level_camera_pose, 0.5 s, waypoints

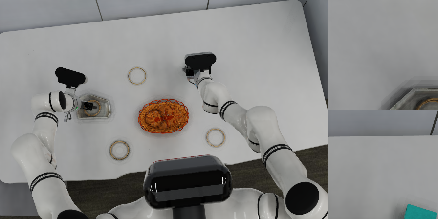R 114 1330 532, -8 77 63, 99 1 12, 46. L -287 1343 392, 8 96 26, 96 -1 -27, 11. Camera 1366, 0 96 27, 100 0 0
R529833383492577563599501512046 L428836348508596526596499473011

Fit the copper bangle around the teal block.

R531813365461577550579500562040 L452816338508596526596500471019
